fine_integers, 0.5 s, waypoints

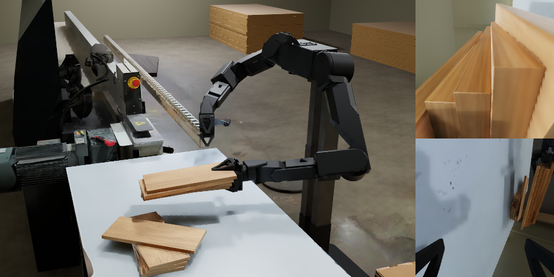R 359 -171 119, 29 82 -50, 17 47 86, 84. L 492 266 140, 99 -10 -2, -3 -1 -100, 57. Camera 1046 1679 835, -33 -88 -34, -94 35 0
35907,-17127,11878,4447,25515,14705,8381,49236,26613,13972,-11844,12989,-12811,5741

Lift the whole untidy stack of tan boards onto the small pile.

35919,-17107,11868,4441,25514,14713,8302,62427,35486,13139,-12951,10831,-10667,1568
